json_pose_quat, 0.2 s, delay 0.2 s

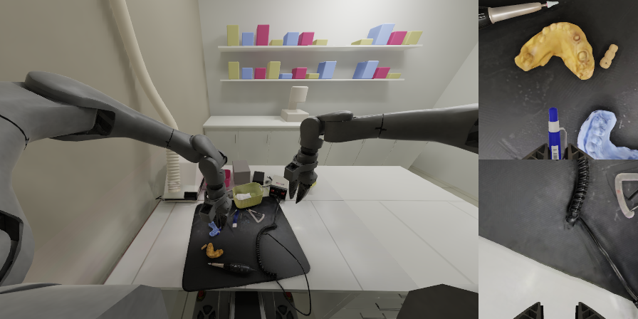R 325 -228 179, 0 0 -100, 85 53 0, 23. L 257 113 79, 0 0 -100, 32 95 0, 10. Base. Camera -118 26 646, 86 0 -50, 0 -100 0
{"right": {"position": [0.325, -0.228, 0.179], "rotation": [0.001, -0.485, -0.874, 0.002], "gripper": 0.023}, "left": {"position": [0.257, 0.113, 0.079], "rotation": [0.000, -0.164, -0.986, 0.002], "gripper": 0.010}, "base": [0.000, 0.000, 0.000]}

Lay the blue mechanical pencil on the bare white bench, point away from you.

{"left": {"position": [0.254, 0.114, 0.079], "rotation": [0.004, -0.193, -0.981, -0.002], "gripper": 0.000}}
